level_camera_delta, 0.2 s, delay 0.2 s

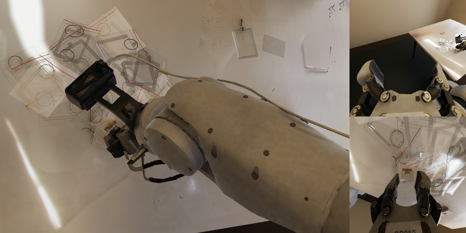R 154 684 116, -15 98 12, 67 1 74, 42. L -435 402 30, 34 26 90, 94 -1 -35, 126. Camera 708, 34 92 20, 94 -35 0

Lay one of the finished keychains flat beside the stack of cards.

R571451500501500500484
